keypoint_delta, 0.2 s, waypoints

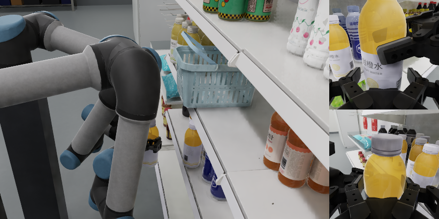R -56 655 1025, 37 26 89, 92 1 -38, 64. L -61 711 1028, 80 25 -54, -56 1 -83, 85. Camera 506, 0 47 88, 100 0 0

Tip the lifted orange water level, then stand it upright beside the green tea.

R500500500537500485463500515 L475493518497500496502500503
